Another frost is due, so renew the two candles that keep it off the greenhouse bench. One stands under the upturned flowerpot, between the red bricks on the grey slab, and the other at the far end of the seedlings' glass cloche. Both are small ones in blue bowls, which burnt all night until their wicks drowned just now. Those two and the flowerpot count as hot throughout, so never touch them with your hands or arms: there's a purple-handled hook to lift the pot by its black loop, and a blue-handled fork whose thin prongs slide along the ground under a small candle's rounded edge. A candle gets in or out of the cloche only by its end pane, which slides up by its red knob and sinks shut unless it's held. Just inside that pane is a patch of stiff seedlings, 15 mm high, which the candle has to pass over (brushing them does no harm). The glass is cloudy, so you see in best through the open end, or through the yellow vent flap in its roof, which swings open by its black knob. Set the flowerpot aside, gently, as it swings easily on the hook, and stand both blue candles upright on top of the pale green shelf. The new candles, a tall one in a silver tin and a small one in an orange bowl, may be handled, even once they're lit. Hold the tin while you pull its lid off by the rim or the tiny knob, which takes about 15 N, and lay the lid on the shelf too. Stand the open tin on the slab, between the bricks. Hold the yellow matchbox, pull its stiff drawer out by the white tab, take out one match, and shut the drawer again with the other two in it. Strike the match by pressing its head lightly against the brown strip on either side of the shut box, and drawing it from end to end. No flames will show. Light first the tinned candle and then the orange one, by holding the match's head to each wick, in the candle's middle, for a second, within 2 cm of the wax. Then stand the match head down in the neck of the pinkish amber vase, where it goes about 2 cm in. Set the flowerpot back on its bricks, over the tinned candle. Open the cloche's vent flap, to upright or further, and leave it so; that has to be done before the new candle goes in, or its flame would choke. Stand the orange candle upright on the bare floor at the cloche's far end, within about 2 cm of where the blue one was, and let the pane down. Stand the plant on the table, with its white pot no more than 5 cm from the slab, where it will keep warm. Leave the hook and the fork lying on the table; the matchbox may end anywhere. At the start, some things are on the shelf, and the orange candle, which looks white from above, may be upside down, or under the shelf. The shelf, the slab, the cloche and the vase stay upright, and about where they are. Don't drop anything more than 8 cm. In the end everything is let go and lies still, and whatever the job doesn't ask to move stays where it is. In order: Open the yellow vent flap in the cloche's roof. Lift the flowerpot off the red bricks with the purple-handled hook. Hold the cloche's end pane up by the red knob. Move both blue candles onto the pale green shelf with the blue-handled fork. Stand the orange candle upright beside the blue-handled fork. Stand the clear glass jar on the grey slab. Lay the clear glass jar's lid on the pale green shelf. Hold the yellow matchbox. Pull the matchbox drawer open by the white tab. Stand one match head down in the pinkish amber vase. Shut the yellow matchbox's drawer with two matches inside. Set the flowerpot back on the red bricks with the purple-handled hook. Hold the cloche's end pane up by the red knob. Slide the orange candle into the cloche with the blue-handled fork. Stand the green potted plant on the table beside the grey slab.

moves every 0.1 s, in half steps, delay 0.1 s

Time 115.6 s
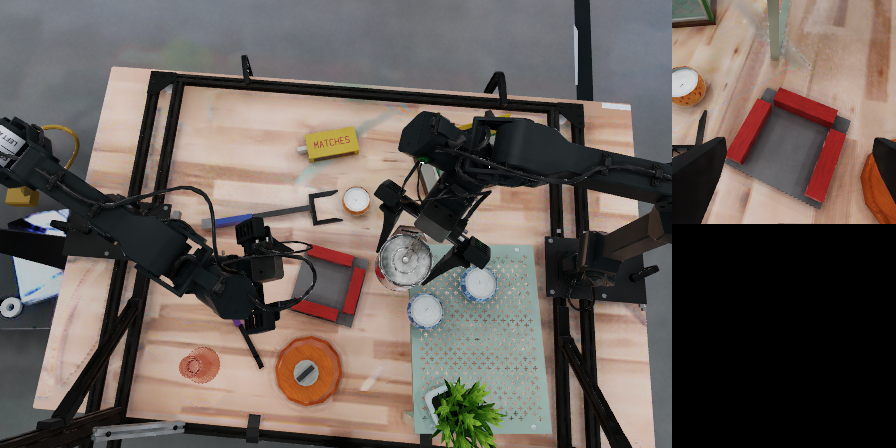C576 R520676277449554433580501440075 L481706275570571510514500401079

R466504562495502504490
R482504538
R494502515
hold
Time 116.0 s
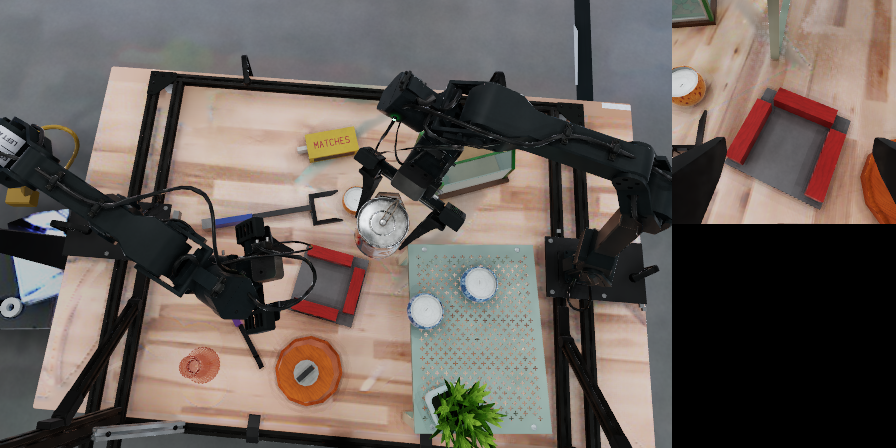C576 R514677288447552433579501438075 L481706275570571510514500401079

hold
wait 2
R490512498
R465546495498494501490
R439594488500488500490
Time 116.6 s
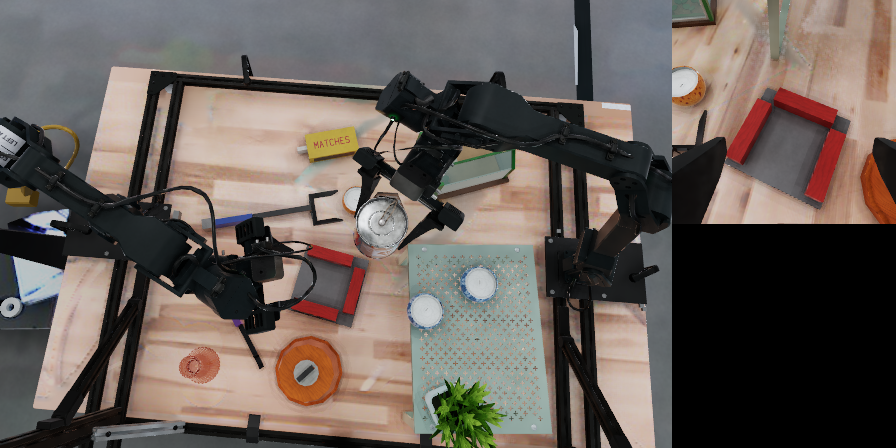C576 R512680288447551432580502440075 L481706275570571510514500401079

R421638480500482500490
R422666468500480500490
R434676461500480500490
R452668457500480500490
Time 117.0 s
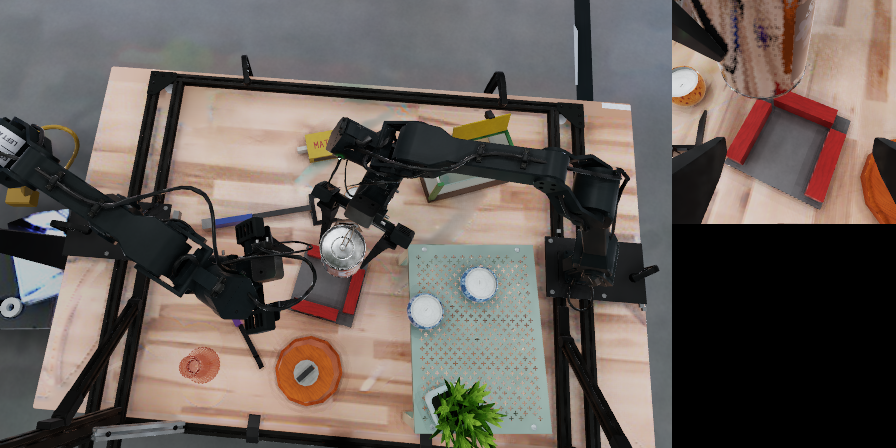C576 R497712282457551426587501451075 L481706275570571510514500401079

R471636462501484502490
R487586475501490502490
R495534491
R499506498
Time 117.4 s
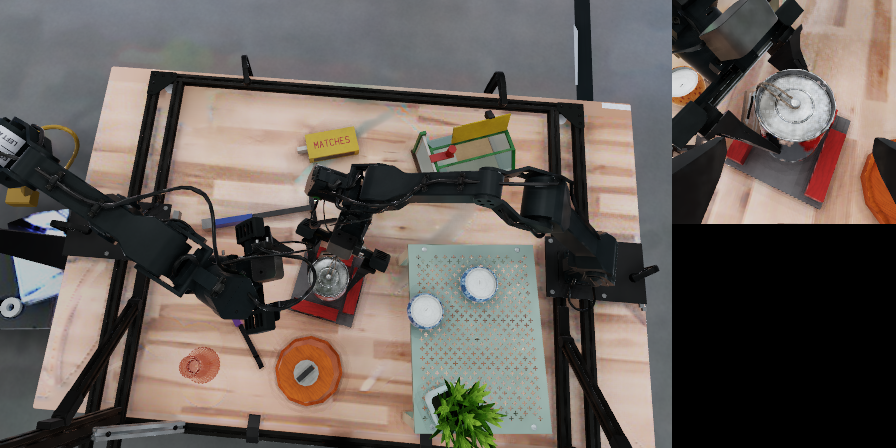C576 R494731276463551422591501458075 L481706275570571510514500401079

hold
hold
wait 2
L517514502500500500460
L530530501500500500460
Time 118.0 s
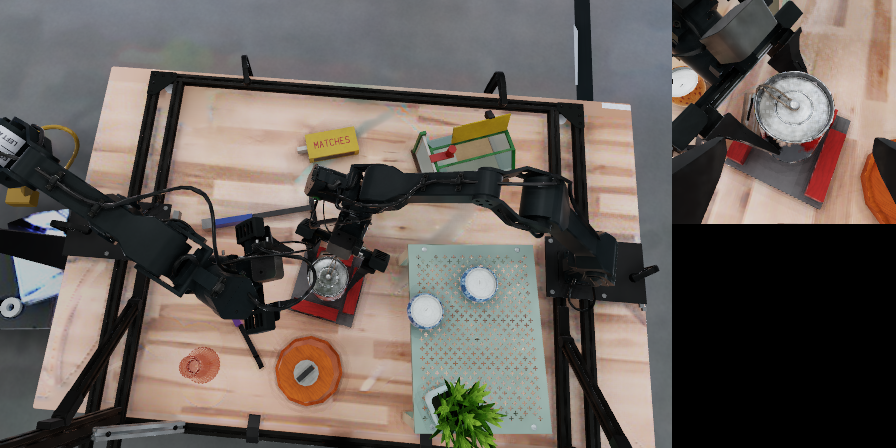C576 R494732276463551422591502458075 L481706275570571510514500401073

L539544504500500500460
L541542505500500500477
L535536505500500500489
L529528504
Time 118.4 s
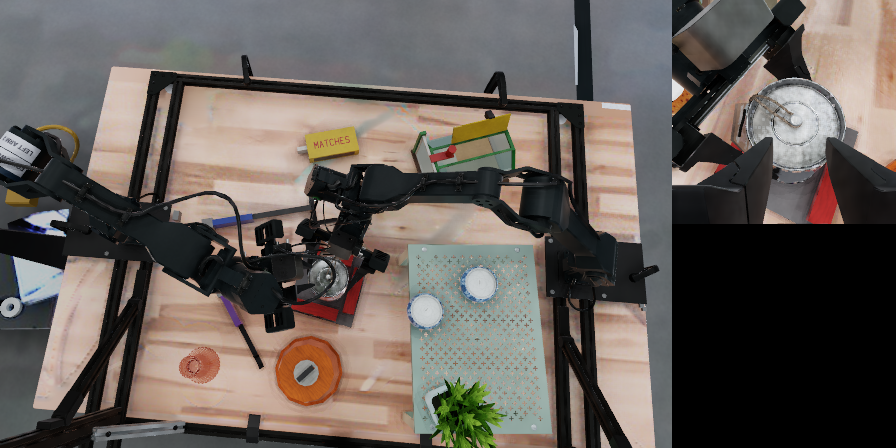C576 R494732276463551422591502458075 L489714277570571510514500401025

L523524502
L513516503
L510512502
L511512501
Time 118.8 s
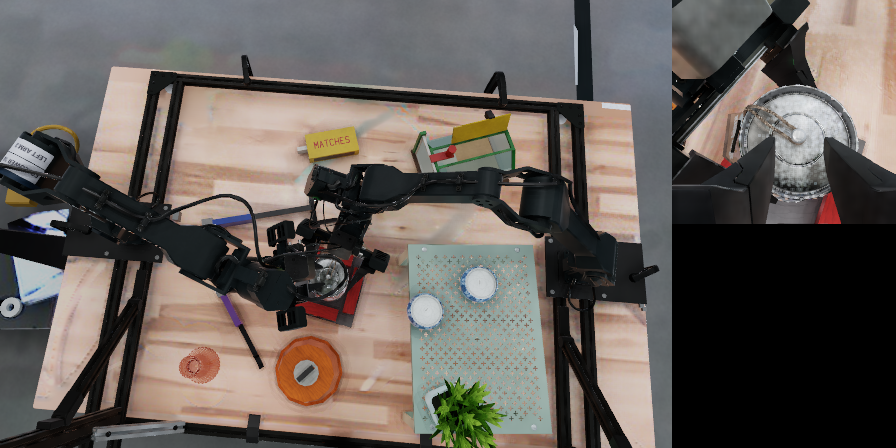C576 R494732276463551422591502458075 L492718277570571510514500401025

L511512501
L507506502
L506504501
L507506499
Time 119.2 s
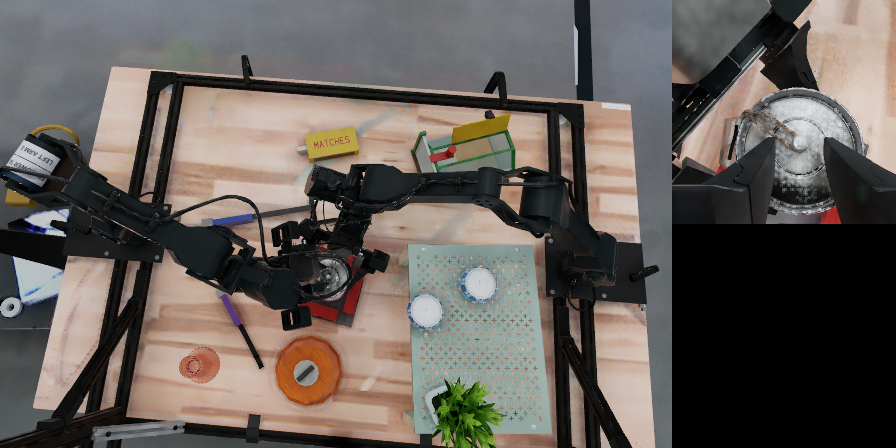C576 R494731276463551422591502458075 L494719277570571510514500401025

L508508501
L508508501
L507508502
L506504501
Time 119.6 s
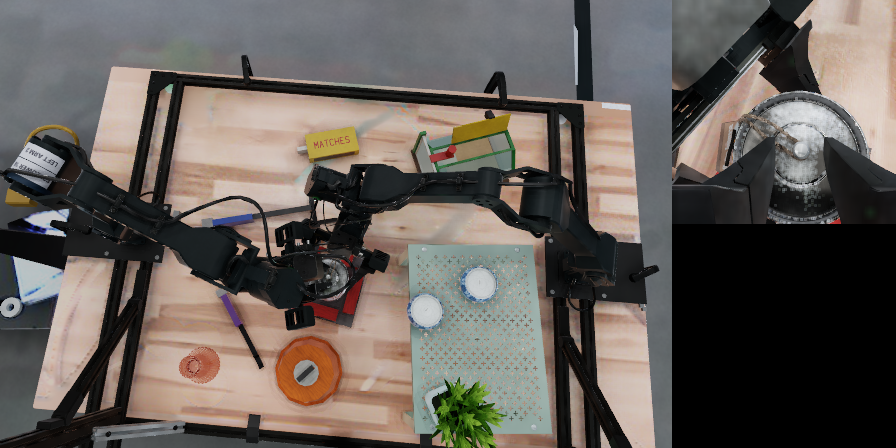C576 R494731276463551422591502458075 L495721277570571510514500401025

hold
hold
hold
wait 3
L500500500502500499475
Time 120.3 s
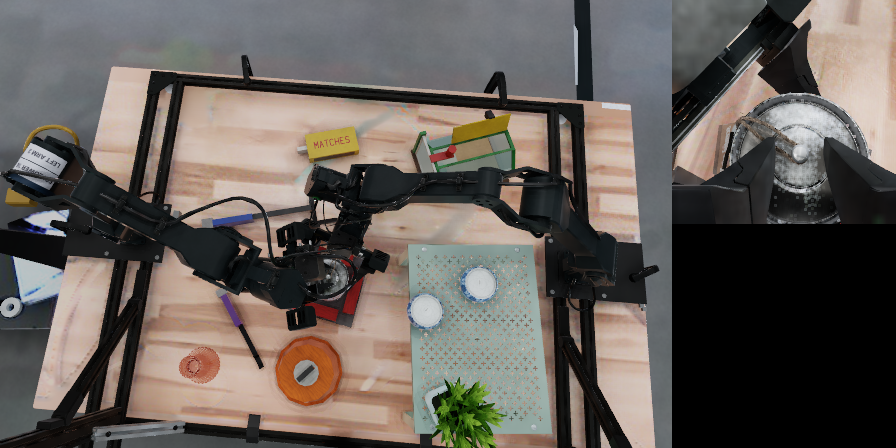C576 R494731276463551422591502458075 L496721277570571509514500401025

L498502501502500499475
L498500501500500500487
L498502501500500500493
L500500500500500500493
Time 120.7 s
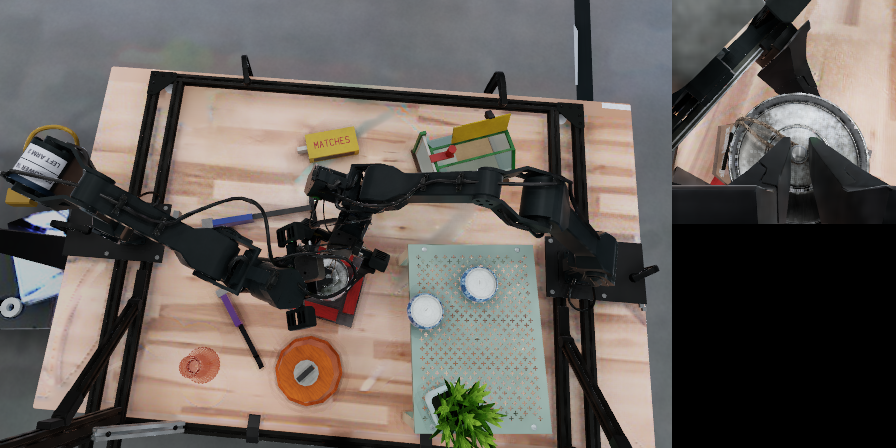C576 R494731276463551423591502458075 L496721277570571509514500401009

L499500498501500502493
L500486500
L500474500
L500466500
R500504500 L499460498
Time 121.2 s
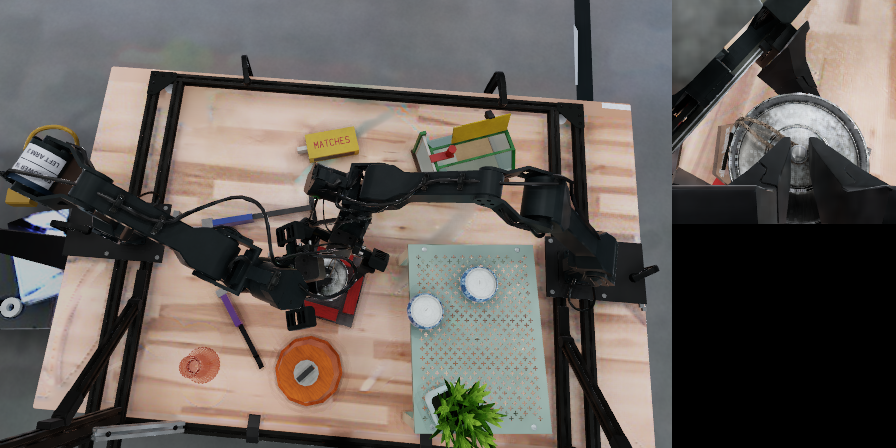C576 R494729276462550422591504458075 L496719277568572510513501401009

R503508500 L485456489
R503510500 L472452482
R501506502 L465460477
R498494501 L465464477
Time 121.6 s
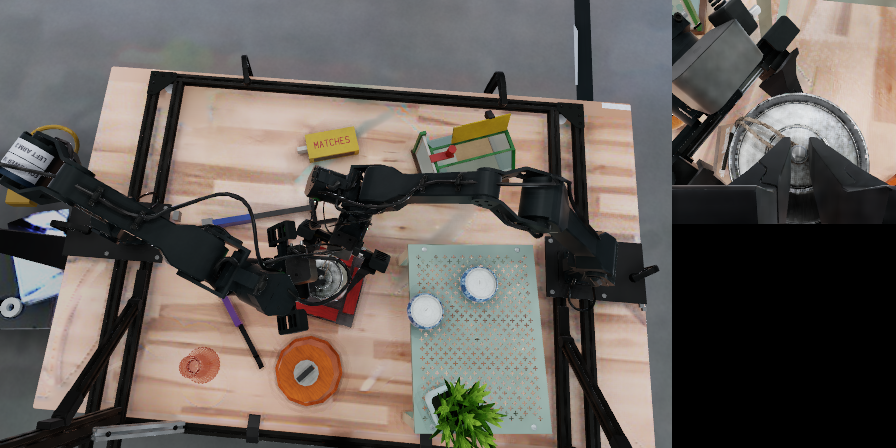C576 R494732276463551422591501458075 L491710274569571510513501401009

L480476485
L493490495
hold
hold
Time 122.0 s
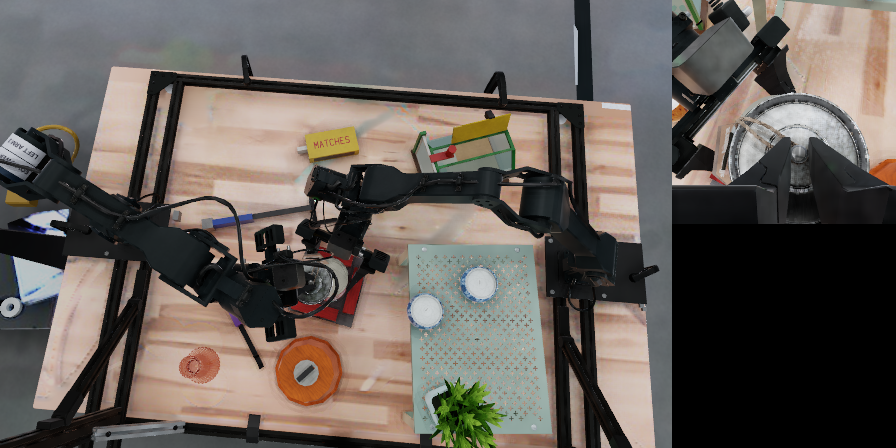C576 R494732276463551422591502458075 L489707273569571510514501401008

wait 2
R498506501
R498512501
R498514501
R498514501
R498514501
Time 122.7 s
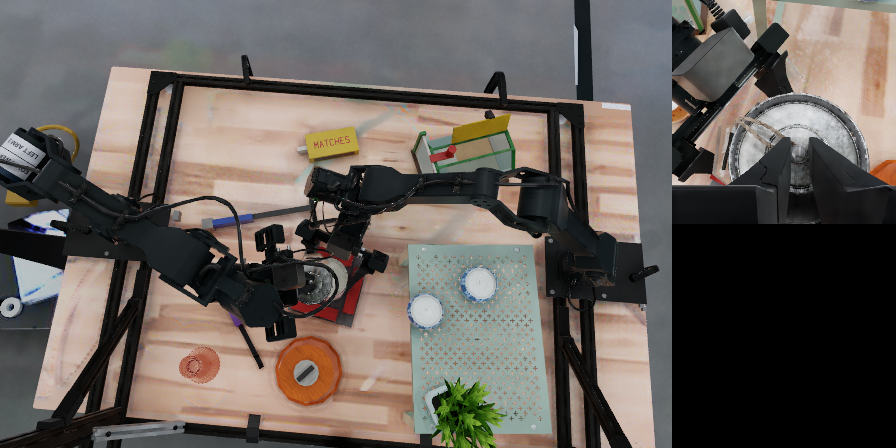C576 R494733276463551422591502458075 L489707273570571510514501401008

R500508503
R501508502
R500510500
R500512500
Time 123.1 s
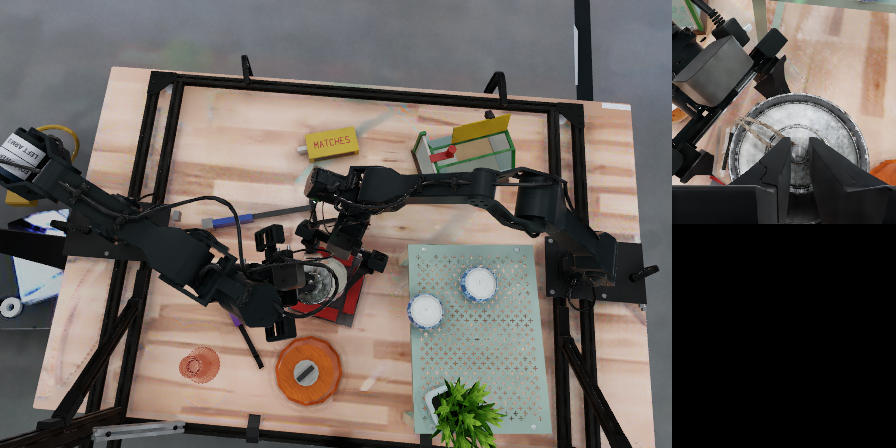C576 R494735276463551423591502458075 L489707273570571510514501401008

R500510500
R500512500
R500510500
R502510499
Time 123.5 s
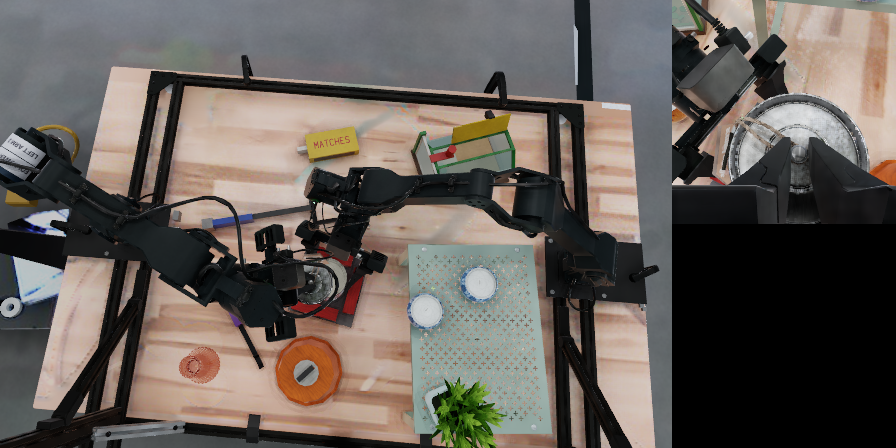C576 R494737276463551423591502458075 L489707273570571510514501401008

R500508500
R500510500
R500510500
R500508500
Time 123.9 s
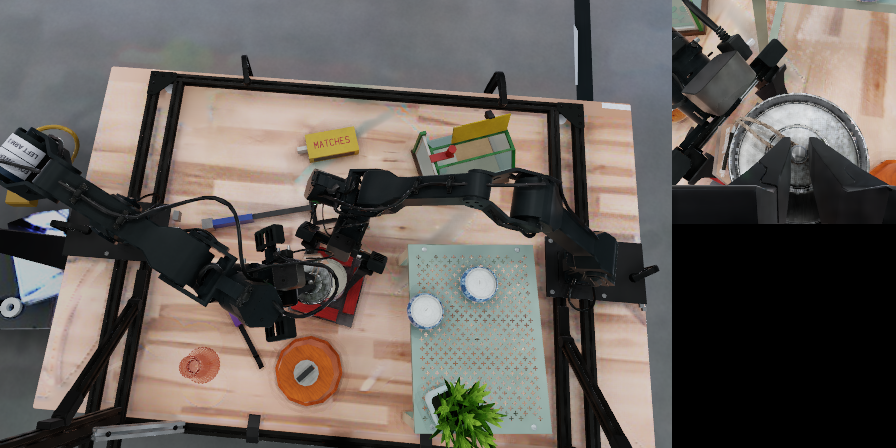C576 R494738276463551422591502458075 L489707273570571510514501401008

R502506499
R503504500
hold
hold
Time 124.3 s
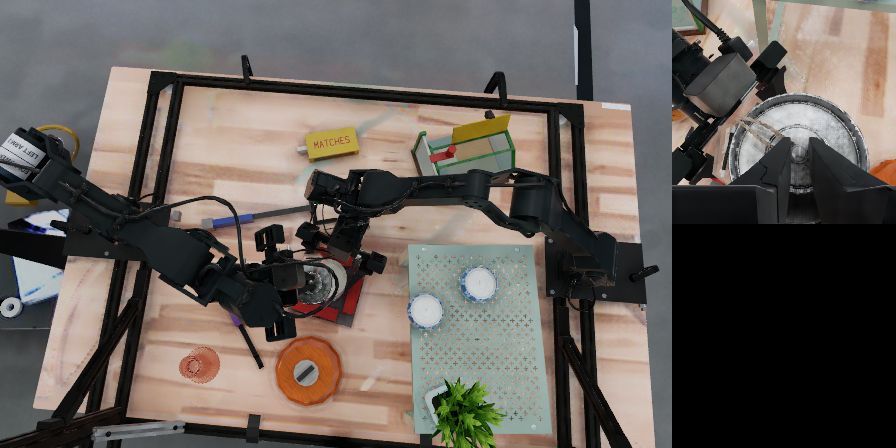C576 R494739276463551422591502458075 L489707273570571510514501401008

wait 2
R500502500498500501514
R502502499498500501506
R502502499500500500505
hold
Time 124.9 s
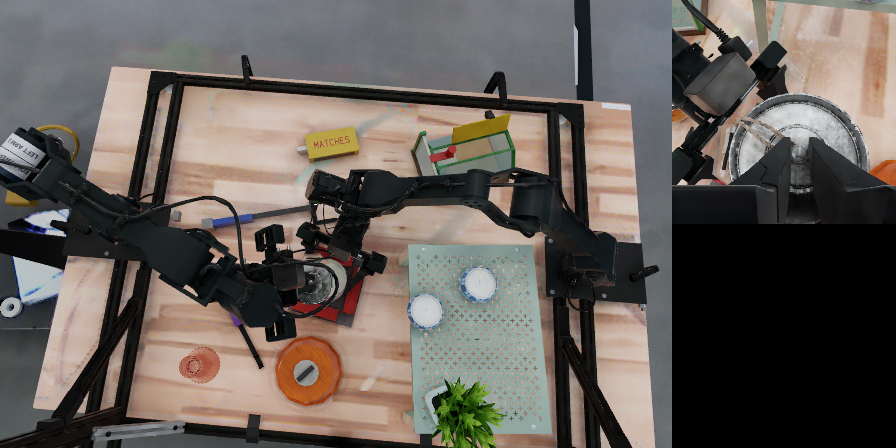C576 R494739276463550422591502458079 L489707273570571510514501401008

hold
hold
R502490506
R503478510
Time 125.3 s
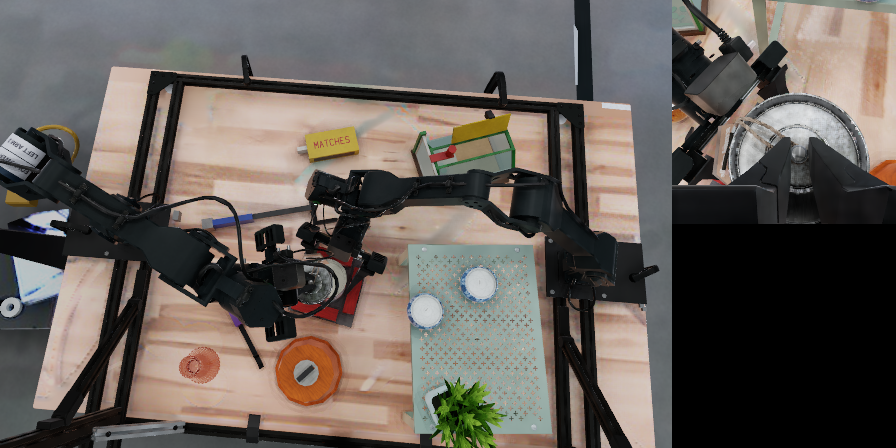C576 R494738276463550422591502458079 L489707273570571510514501401008

R505474512
R505474512
R505474512
R506472511
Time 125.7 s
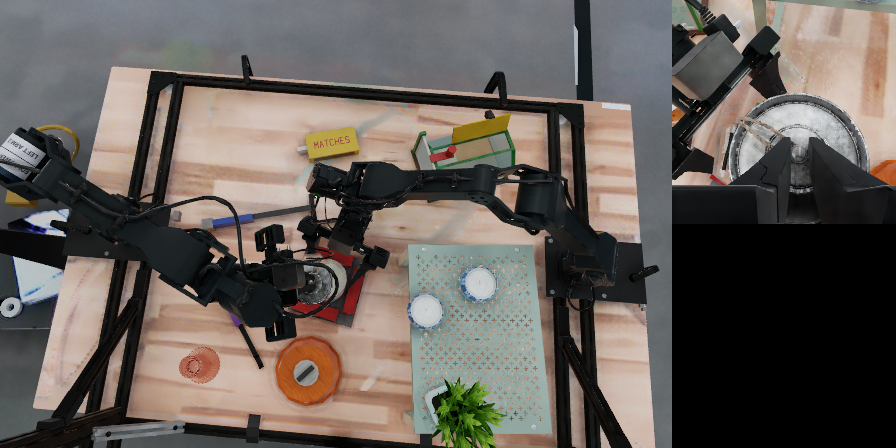C576 R495733279463550422591502458079 L489707273570571510514501401008

R506476511
R505476506
R502472506
R502468506
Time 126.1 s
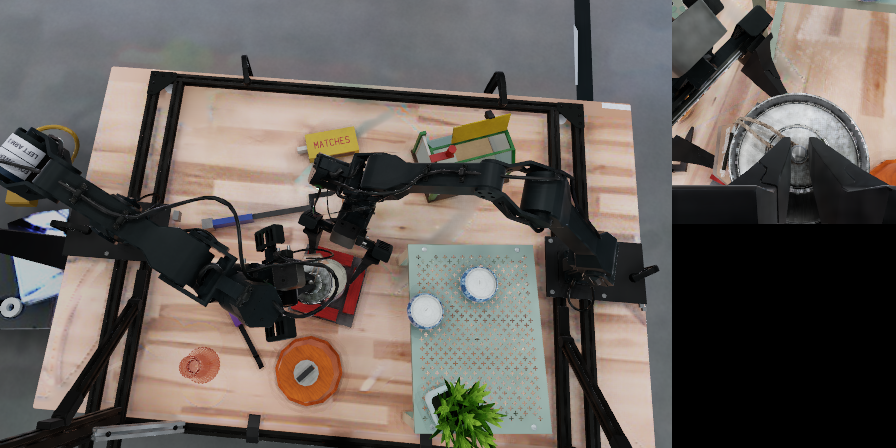C576 R496729280463550422591502458079 L489707273570571510514501401008

R504470505
R504482502
R501480502
R501476502
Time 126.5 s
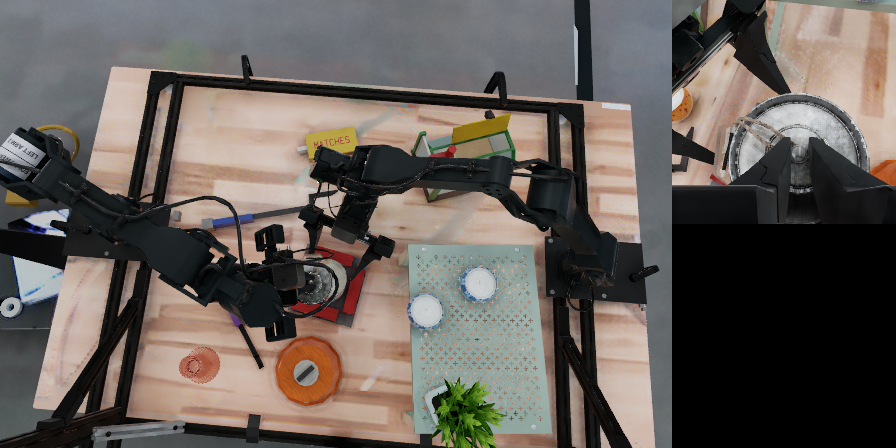C576 R496724281463550422591502458079 L489707273570571510514501401008

R501470502
R500482500
R500494500
hold
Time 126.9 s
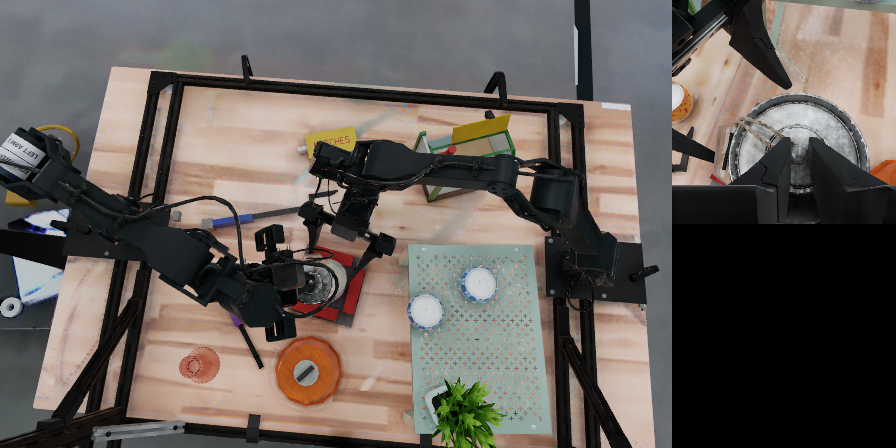C576 R496720281463550422591502458079 L489707273570571510514501401008

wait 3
R497510534505512496500
R495540623514540486500
R507574735524576472500
R539590812528604464500
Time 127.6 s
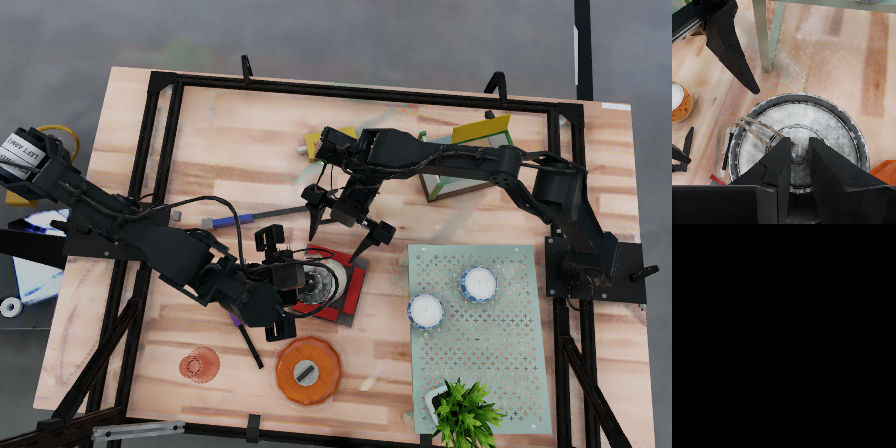C576 R496727304450561438578500437079 L489707273570571510514501401008

R536556701518568478500
R561548693515568480500
R582548704515576480500
R587542685510570484500
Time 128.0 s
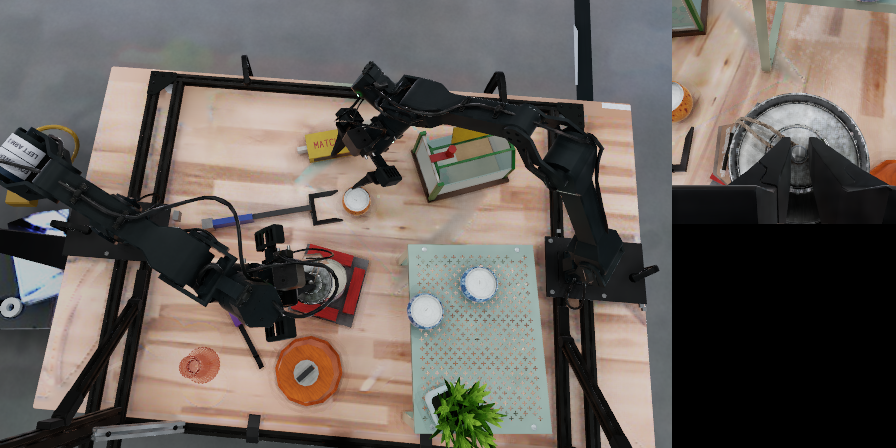C576 R505737342439574472541500409079 L489707273570571510514501401008

R545520582505534491500
R504504505
hold
hold
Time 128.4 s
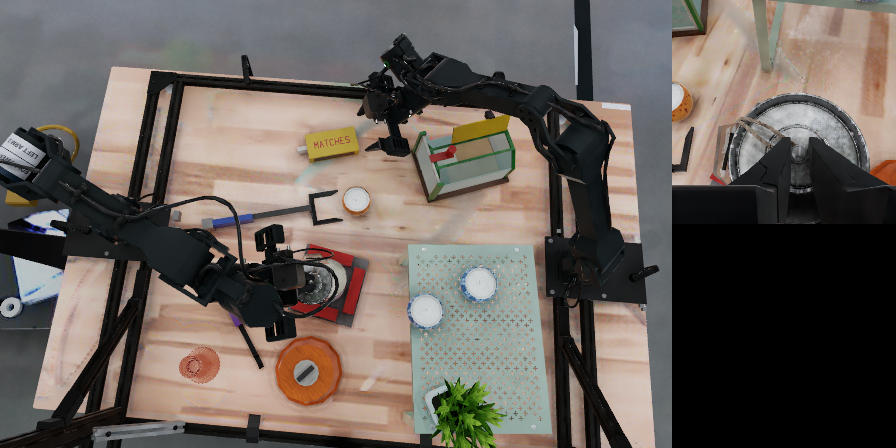C576 R513742360440579490519501402079 L489707273570571510514501401008

hold
hold
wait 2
R496506501
R489512499
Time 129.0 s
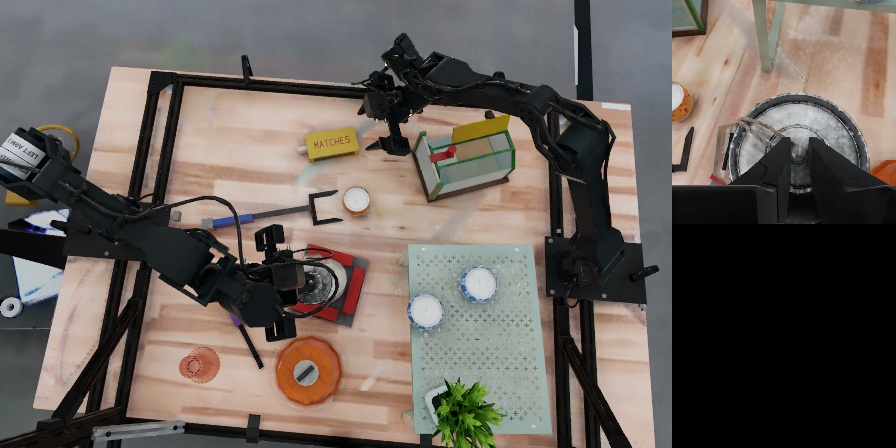C576 R513742360440579490518502402079 L489707273570571510514501401008

R486514496
R487514497
R492510499
R494508499
